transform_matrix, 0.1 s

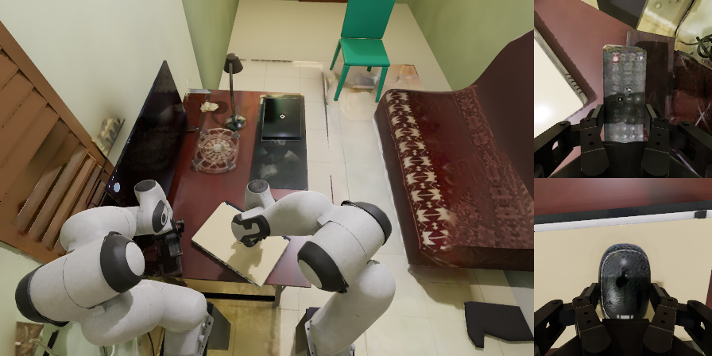R 332 38 97, -10 7 -99, -57 -82 0, 57. L 290 380 110, -17 -3 -99, -42 91 4, 44. Camera -135 -46 1211, 56 3 -83, 5 -100 -1
right matrix: 0.813 -0.573 -0.102 0.332 -0.569 -0.820 0.070 0.038 -0.124 0.002 -0.992 0.097; gripper: 0.057
left matrix: -0.891 -0.422 -0.166 0.290 -0.423 0.906 -0.030 0.380 0.163 0.044 -0.986 0.110; gripper: 0.044

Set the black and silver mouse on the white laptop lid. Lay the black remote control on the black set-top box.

right matrix: 0.800 -0.590 -0.111 0.323 -0.584 -0.807 0.084 0.042 -0.139 -0.002 -0.990 0.080; gripper: 0.017
left matrix: -0.923 -0.357 -0.146 0.259 -0.353 0.934 -0.054 0.392 0.156 0.001 -0.988 0.083; gripper: 0.005
